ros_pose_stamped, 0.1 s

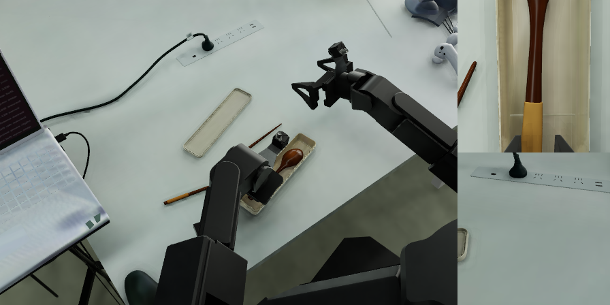R 451 -236 94, 94 -2 -33, -2 -100 2, 99. L 362 52 34, 2 -35 -94, -100 -3 -1, 19. Camera 118 431 814, 37 -42 -83, -74 -67 1
right_pose: {position: {x: 0.4515, y: -0.2362, z: 0.0938}, orientation: {x: 0.816, y: -0.002, z: 0.578, w: 0.012}}
right_gripper: {position: 0.0993}
left_pose: {position: {x: 0.3619, y: 0.0522, z: 0.0336}, orientation: {x: 0.707, y: -0.684, z: 0.132, w: 0.122}}
left_gripper: {position: 0.0189}

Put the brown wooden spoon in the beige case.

left_pose: {position: {x: 0.3614, y: 0.0532, z: 0.0316}, orientation: {x: 0.709, y: -0.683, z: 0.130, w: 0.120}}
left_gripper: {position: 0.0253}
